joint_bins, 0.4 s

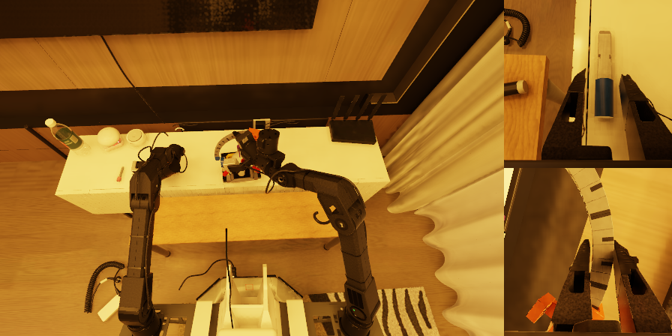R joints 45 110 -98 -19 -12 -115, 510 33 280, 78 55 -30, 16 29 94, 17. L joints -5 133 -128 65 56 -100, 455 427 44, -3 80 -61, 100 3 -1, 25. Camera 34 -14 982, 45 0 -89, -1 -100 0

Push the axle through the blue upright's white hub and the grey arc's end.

128 128 128 128 128 128 0 130 131 129 119 134 131 64
